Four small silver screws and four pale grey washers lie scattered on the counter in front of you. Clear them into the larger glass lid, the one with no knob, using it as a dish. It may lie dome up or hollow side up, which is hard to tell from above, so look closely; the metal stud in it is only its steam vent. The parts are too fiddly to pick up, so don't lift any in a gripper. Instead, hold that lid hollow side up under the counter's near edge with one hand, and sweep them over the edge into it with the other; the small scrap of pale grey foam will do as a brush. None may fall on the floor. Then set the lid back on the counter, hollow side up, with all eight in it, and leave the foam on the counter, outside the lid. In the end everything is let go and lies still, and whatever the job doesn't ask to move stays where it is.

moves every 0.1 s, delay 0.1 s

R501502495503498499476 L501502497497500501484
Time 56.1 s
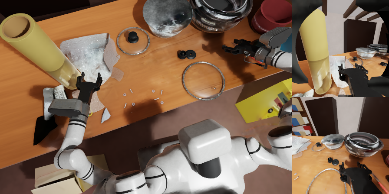C573 R592663363459559569587502550062e641659279 L440658323503524597600501496062e461677215

R501503491505496499476 L502505495494500502484
R503508480509493498485 L504509490489501504490
R504510473514491497500 L505511486485502505500
R506515463517489497500 L506515481480502508500
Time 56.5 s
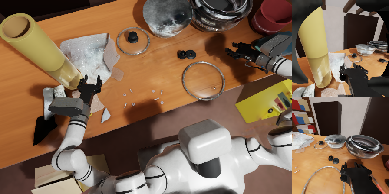C573 R593664359456554571583494556039e640663273 L441661320503533594600501496047e457675214

R507516458520487497500 L507517477476502509500
R508518456520488497500 L507518475474503510500
R508519456520490497500 L506517475474503511500
R506519455521493495500 L506516475474503511500
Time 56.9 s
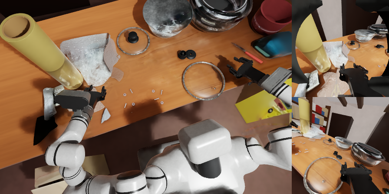C573 R595670341443535575565463566039e627676242 L445670310501566575599507492047e439659219

R504520454521495493500 L506515476475504510500
R502520454522497492500e454497460 L505514477475503509500
R502520454522498491500e464490460 L505515477475502509500e487447531
R501522459521501489500 L506514478475503509500e493449531
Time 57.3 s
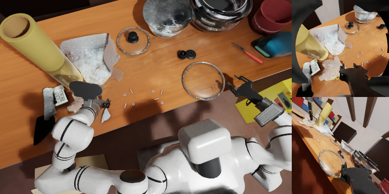C573 R596678323439517578551433554039e609677225 L449679299495589545598514484047e430641232

R499522465520502487500 L503512478476502509500
R498523474519505486500 L505509483480502507500
R494524480518507485500 L507508486483502505500e508478528
R492525484517508484500e491483479 L506507490488501503500e505479516
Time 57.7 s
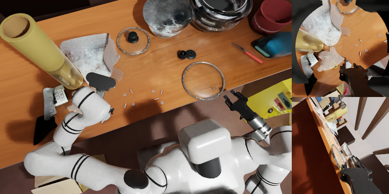C573 R594687310443504582533409527039e602671212 L451685289486598513596517476047e430628245

R492525486517509483500 L502502496493501503500
R493522489514508486500 L501500499497501501500
R492518491513506489500 L502500500e498486497
R494512494509504492500 Le497482494
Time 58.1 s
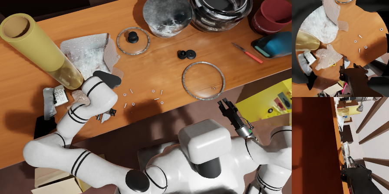C573 R590696305452495588510401500039e599667207 L452687287484599504595517473047e431622249

R495508496506503496500 L498498502
R498502499503501498500 L499498502
R499501500
hold
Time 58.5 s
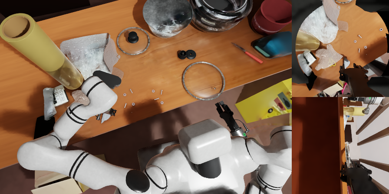C573 R588699303454492589504400493039e599668208 L452687287483599504595517473047e430619248

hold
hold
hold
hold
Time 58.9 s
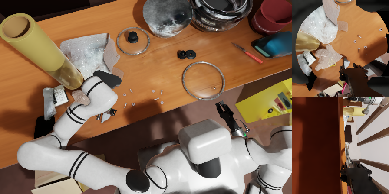C573 R588699303454492588504400493039e600668208 L452687287484599504595517473047e430619248

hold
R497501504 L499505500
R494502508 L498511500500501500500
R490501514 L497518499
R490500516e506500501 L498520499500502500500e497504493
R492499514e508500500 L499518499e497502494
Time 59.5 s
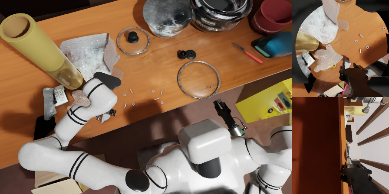C573 R586700307454492588504400493039e600668208 L451692288483599505594517472047e430621247

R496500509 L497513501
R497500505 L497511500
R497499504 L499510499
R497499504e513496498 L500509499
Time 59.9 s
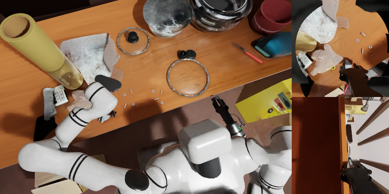C573 R584700310454492589504400493039e602668208 L450697288483598505594518472047e429622245

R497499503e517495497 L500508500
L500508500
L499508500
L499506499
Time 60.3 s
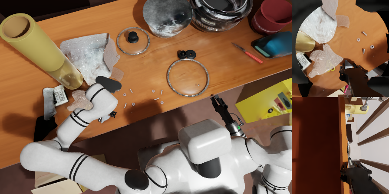C573 R583700311454492589504400493039e606667208 L450699288483598505594518471047e429624245

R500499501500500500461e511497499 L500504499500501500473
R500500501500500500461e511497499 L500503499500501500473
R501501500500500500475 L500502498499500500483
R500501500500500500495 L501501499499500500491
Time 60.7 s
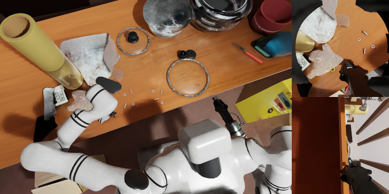C573 R583699312454492588504400493003e608666208 L450700288483598505594518471030e429624244

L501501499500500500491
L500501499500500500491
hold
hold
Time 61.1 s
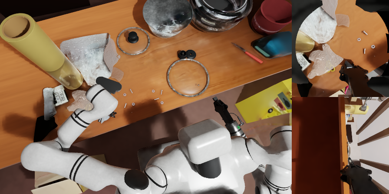C573 R583700311454492588504400493000e608666208 L450700288483598505594518471030e429624245

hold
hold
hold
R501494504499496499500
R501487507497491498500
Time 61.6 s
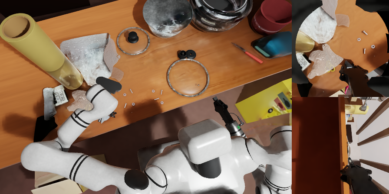C573 R583699312453492588504400493000e611666208 L450700288483598505594518471030e429624245

R502476513495483494500
R502469517493476492500
R498467521492474489500
R492470522491475487500
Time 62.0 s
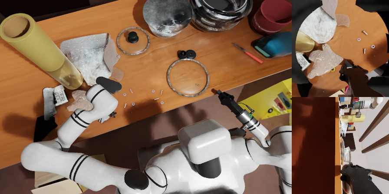C573 R584689318433503574500400503000e630659213 L450700288483598505594518471030e429624245

R475481524489483483500
R461492526488490480500
R449497524488493478500
R448499527489494476500
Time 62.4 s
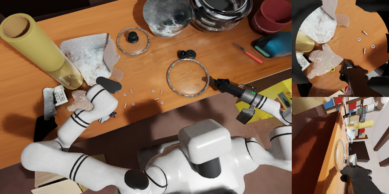C573 R572683328424531557478405522000e654641236 L450700288483598505594518471030e429624245

R447496529490493475500
R449494536491494473500e424364644
R444491545488496470500e388372620
R438486552492500471500e377391599
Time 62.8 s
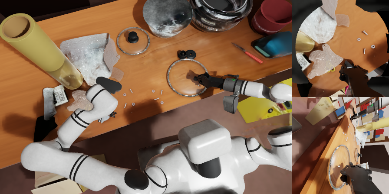C573 R553687330427555540456417534000e655613276 L450700288483598505594518471030e429624245

R455480565494502468500e382402572
R449480572492503463500e380431567
R442482576493500457500e371461564
R447497576497502458500e379489556
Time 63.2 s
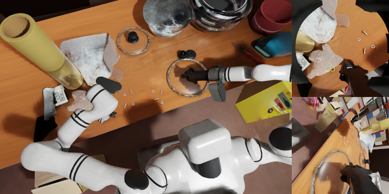C573 R538689334431569523444430544000e634600298 L450700288483598505594518471030e429624245

R454506578504505464500e392512545
R470515554506506477500e428524529
R485526513502501492500
R502530496
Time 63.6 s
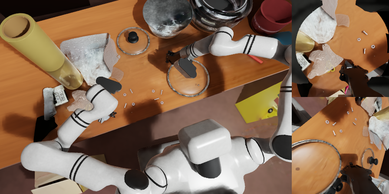C573 R524692355459588525425452545000e605602312 L450700288483598505594518471030e429624245

R502521499
R508512494e511511501
R515506490e519507499
R525504488
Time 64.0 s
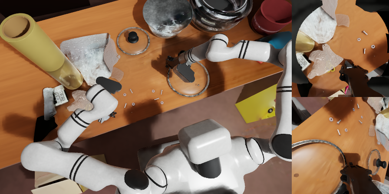C573 R526699353459588524424453545000e606606313 L450700288483598505594518471030e429624245

R528502486
R530502484
R531502485
R531502486e530499489
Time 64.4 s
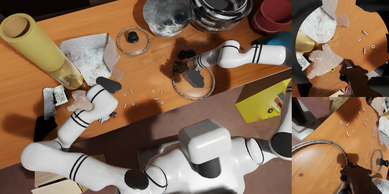C573 R535699347459588524424452545000e616604310 L450700288483598505594518471030e429624245

R531502486e530500488
R529503487
R526502488
R521503490
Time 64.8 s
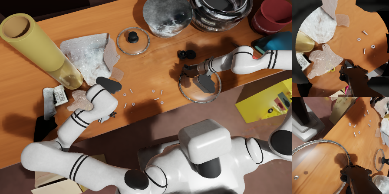C573 R545699341459588525425452545000e625603306 L450700288483598505594518471030e429624245

R518503492
R512503495
R508503497
R504494498
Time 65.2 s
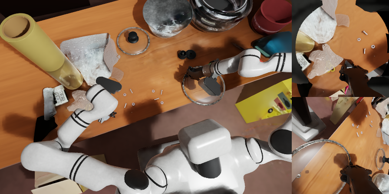C573 R549698339459588525425452545000e629601303 L450700288483598505594518471030e429624245

R502485499
R500473501501500501500
R501467501502500502500
R518475491505501509538
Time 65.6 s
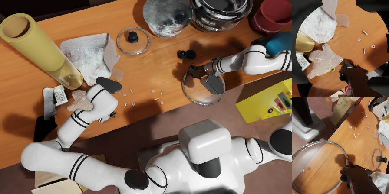C573 R550691338459588525425452545000e632597299 L450700288483598505594518471030e429624245

R531483482509501515538e549488446
R551495474512502519530
R557498471513502523510
R567501467513505527500e563611350
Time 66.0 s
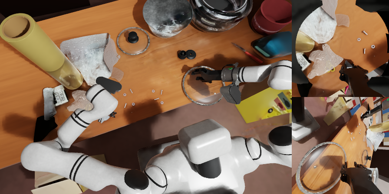C573 R557684331441574532434433534038e647597282 L450700288483598505594518471030e429624245

R579497461517506533500e534648314
R600489461522511540500e498654295
R618478463528516546500e466640302
R623477459532522547500e438616324
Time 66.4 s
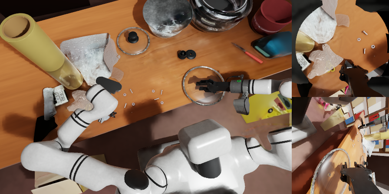C573 R563689321424560527446420527037e660623264 L450700288483598505594518471030e429624245

R500500500500500500500
R500500500500500500500
R498500500497502501500
hold
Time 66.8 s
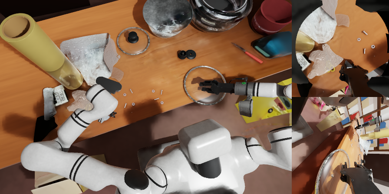C573 R564688320422557527450418529038e661630256 L450701288483598505594518471030e429624245

hold
hold
R506497499502501501500
R511493497504501503500
R522490493506503508500
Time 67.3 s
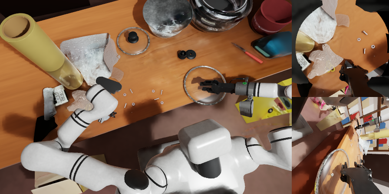C573 R566687320422555529451417526038e660631253 L450701288483598505594518471030e429624245

R530489491508505511500
R522495493504506508500
R522498492504506509500
R529497490507507512500
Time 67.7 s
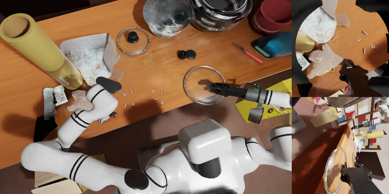C573 R575684317418543537461410519038e657638236 L450701288483598505594518471030e429624245

R525500492503507510500
R524499492504507510500
R530498490508508512500e474526475
R524501492504507510500e478521482
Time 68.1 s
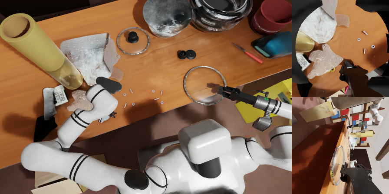C573 R585683314416527547475404512038e650647225 L450701288483598505594518471030e429624245

R518503491505508510500
R521505488508511511500
R514514486506515510500
R502518486505517509500
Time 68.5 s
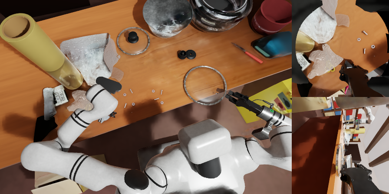C573 R594685309420511559490401505038e639655217 L450701288483598505594518471030e429624245

R494521485505517507500
R493521487504516506500
R494515491503512505500
R496512493502510504500
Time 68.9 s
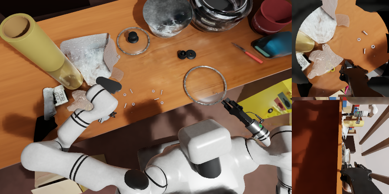C573 R592693304434500575498400499038e622662209 L450701288483598505594518471030e429624245

R496511494502508503500
R496510494502507503500
R497508495501506503500
R498506496501505502500e496499497
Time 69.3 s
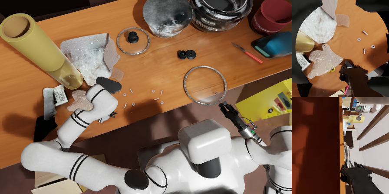C573 R591697302443495582502400495038e613664207 L450701288483598505594518471030e429624245

R499504497501503501500e502496497
R501505497500503501500
R500506496500504501500
R498506496501505502500
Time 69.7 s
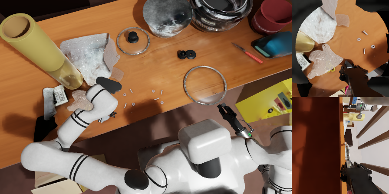C573 R590699300447493584503400494038e612664207 L450701288483598505594518471030e429624245

R499504498501503502500e502499499
Re507497499
R502501500
hold
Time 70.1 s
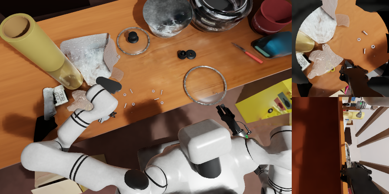C573 R589700300450491586505400492038e612664207 L450701288483598505594518471030e429624245

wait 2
R499500503
R496499507
R492498513
R490498516
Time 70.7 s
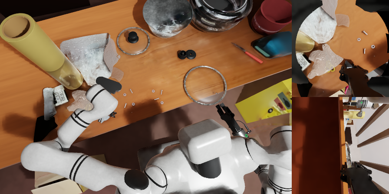C573 R589700302450492586504400493038e612664207 L450701288483598505594518471030e429624245

R492497513e507498500
R493498510e509497500
R496499509
R495498508
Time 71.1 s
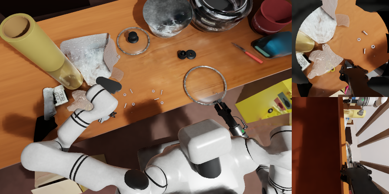C573 R586700306450492586504400493038e613665208 L450701288483598505594518471030e429624245

R495498507
R495499507
R495499507e509498501
R495498506e511497501
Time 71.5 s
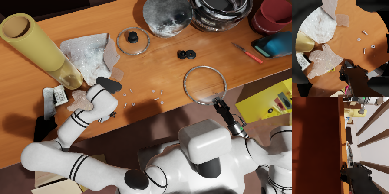C573 R584700309450491586504400493038e614665208 L450701288483598505594518471030e429624245

R498499504
R499499502500500499462
R500499501500500500462
R500500500500500500475
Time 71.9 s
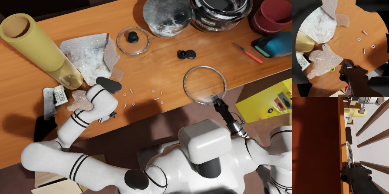C573 R583698311450491586505400492022e616665209 L450701288483598505594518471030e429624245

R500505499498500499483
R501505499498500499483
R501505499499500499483
R500505500
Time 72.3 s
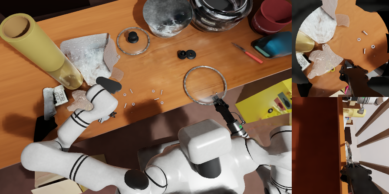C573 R583698311450490586505400492018e616665209 L450701288483598505594518471030e429624245

R500504500
R500503500
R500503500
R500503500
R500503500
R500503500
R500503500
R500503500
R500503500
R500503500
R500503500
R500503500
R501495500 L500497499
R501488501499498499490 L500493499
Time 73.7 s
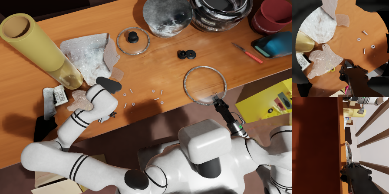C573 R583698311450491586505400492018e617664208 L450700288483598505594518471030e429624245

R502470502499494499490 L500486502500498500490
R503454504500491500490 L499483504501495500490
R504442506500486498484 L500485507501489500490
R506441508498482496488 L501487508501485500490
